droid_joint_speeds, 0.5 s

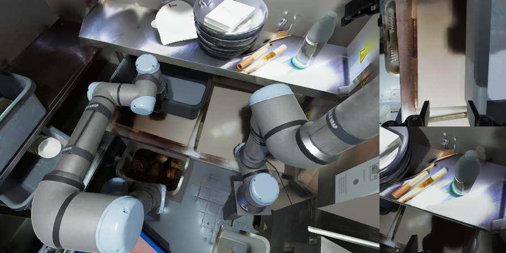R joints 10 -95 18 -18 -63 -78, 282 -431 739, 46 1 -89, -2 -100 -2, 88. L joints -97 -74 -115 -73 89 -78, 385 118 261, 15 -3 -99, 93 -33 15, 50. Camera -172 -11 1067, 48 0 -88, -2 -100 -1

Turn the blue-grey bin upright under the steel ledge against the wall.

[0.00, 0.00, 0.00, 0.00, 0.00, 0.00, 0.00, 0.00, 0.00, 0.00, 0.00, 0.00, 0.00, 0.43]
